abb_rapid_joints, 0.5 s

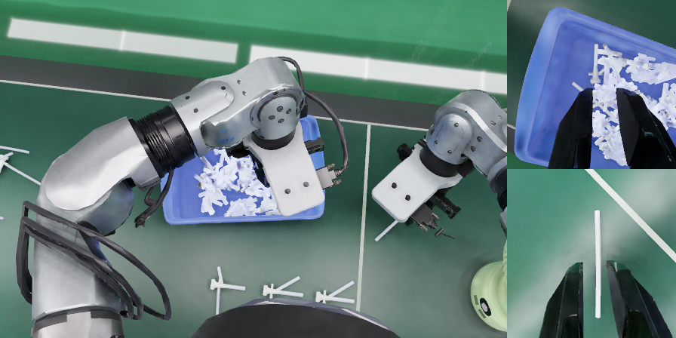R joints -84 -39 91 53 23 -40 89, 254 -143 29, -46 10 -88, 64 73 -25, 16. L joints -85 37 -68 17 -2 -8 -92, 262 33 76, -26 -12 -96, -48 87 3, 17. Camera 115 38 686, 24 4 -97, 16 -99 0
T_ROB_R: MoveAbsJ [-84.2,-38.8,90.9,53.4,22.7,-40.1,89.5], vmax, fine, tool0;
T_ROB_R: g_MoveTo 15.8;
T_ROB_L: MoveAbsJ [-85.1,36.9,-68.4,17.3,-2.5,-8.2,-91.6], vmax, fine, tool0;
T_ROB_L: g_MoveTo 17.5;

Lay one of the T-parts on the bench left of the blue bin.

T_ROB_R: MoveAbsJ [-97.2,-45.1,111.0,48.2,42.3,-43.0,91.9], vmax, fine, tool0;
T_ROB_R: g_MoveTo 16.1;
T_ROB_L: MoveAbsJ [-90.1,38.0,-74.4,17.6,-7.4,-8.7,-88.0], vmax, fine, tool0;
T_ROB_L: g_MoveTo 16.4;
